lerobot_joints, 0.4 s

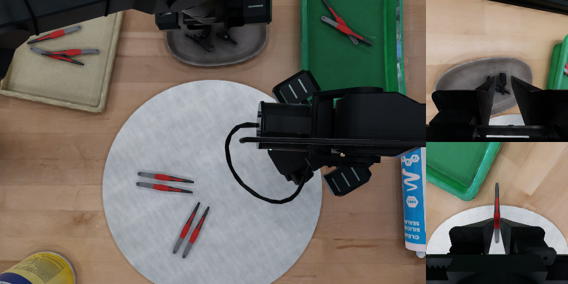R joints -3 98 66 -58 1 -34, 21 -170 64, 0 -1 -100, -86 -50 0, 8. L joints 27 137 116 -50 0 -64, 228 -28 34, 13 -29 -95, -3 -96 28, 27. Camera -2 -15 704, 2 1 -100, -1 -100 -1
{"right_j1.pos": -3.0, "right_j2.pos": 98.0, "right_j3.pos": 65.9, "right_j4.pos": -58.3, "right_j5.pos": 1.0, "right_j6.pos": -33.6, "right_grip.pos": 11, "left_j1.pos": 26.5, "left_j2.pos": 137.2, "left_j3.pos": 116.0, "left_j4.pos": -49.9, "left_j5.pos": -0.3, "left_j6.pos": -64.1, "left_grip.pos": 34}

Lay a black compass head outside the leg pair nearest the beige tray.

{"right_j1.pos": 10.4, "right_j2.pos": 109.6, "right_j3.pos": 78.4, "right_j4.pos": -59.4, "right_j5.pos": 1.9, "right_j6.pos": -72.2, "right_grip.pos": 0, "left_j1.pos": 26.2, "left_j2.pos": 138.4, "left_j3.pos": 115.6, "left_j4.pos": -48.2, "left_j5.pos": -0.4, "left_j6.pos": -64.0, "left_grip.pos": 0}
